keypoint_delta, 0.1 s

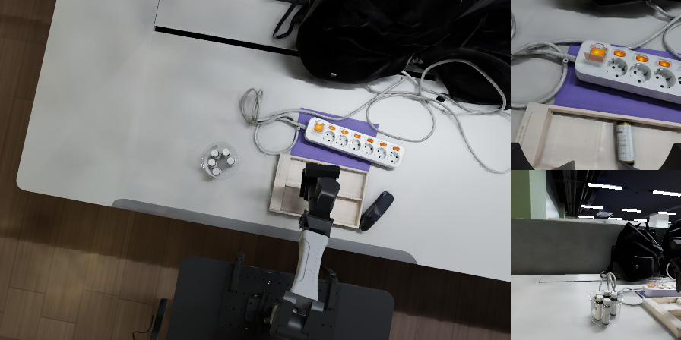R 168 1412 62, 8 75 66, 100 -3 -8, 46. Camera 1508, -1 100 7, 100 1 0

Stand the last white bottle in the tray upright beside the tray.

R530508458520492511510491503
